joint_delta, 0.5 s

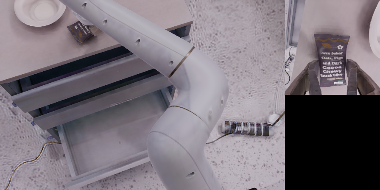R joints 24 36 16 41 -17 91 -77, 745 23 892, 23 4 -97, 91 35 23, 55. Camera 172 43 1789, 33 -10 -94, -30 -95 0

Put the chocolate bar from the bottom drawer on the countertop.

R508496477516513486498459
